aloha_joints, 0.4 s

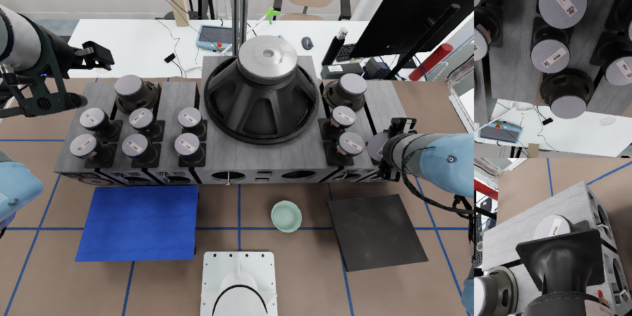R joints 31 -70 152 -140 74 171, 388 -389 359, 48 -38 -79, -82 13 -56, 81. L joints -57 -126 -141 -52 -93 115, 516 341 496, 59 16 -80, -27 96 0, 87. Camera 165 11 811, 39 -1 -92, -1 -100 1
[-1.003, -2.202, -2.453, -0.900, -1.631, 2.001, 1.00, 0.542, -1.224, 2.644, -2.450, 1.292, 2.976, 0.93]

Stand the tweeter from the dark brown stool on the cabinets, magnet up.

[-1.003, -2.202, -2.453, -0.900, -1.631, 2.001, 1.00, 0.957, -1.235, 2.513, -2.159, 1.584, 3.519, 0.47]
